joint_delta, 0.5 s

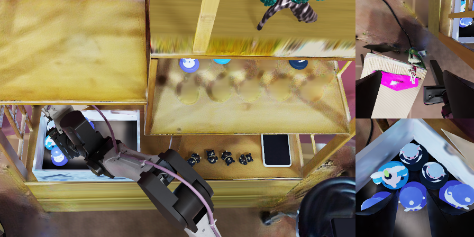R joints 48 124 77 10 2 1, 375 176 34, 56 57 -60, 71 -70 0, 39. L joints 35 99 124 -93 17 33, 280 391 308, 45 -4 -89, -3 -100 3, 87. Camera -110 -6 1166, 43 -10 -90, -3 -100 9

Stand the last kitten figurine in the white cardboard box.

R511358417518512507499 L500500500500500500501
